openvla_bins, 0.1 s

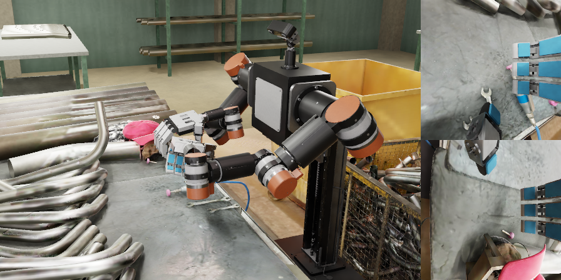R -123 56 2001, -5 87 49, 99 10 -7, 66, tips -101 -55 142, -115 -135 144, -89 -152 141, -63 -170 138. L -71 132 1720, -20 96 22, -62 -30 72, 38, tips -102 65 136, -99 116 135, -71 129 132, -44 142 127. Camera 823, 0 -94 -34

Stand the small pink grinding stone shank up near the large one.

125 130 128 133 124 129 124 128 128 128 128 128 128 128 128 128 128 127 128 128 128 128 128 128 128 70 128 128 128 128 128 128 128 128 128 128 128 128
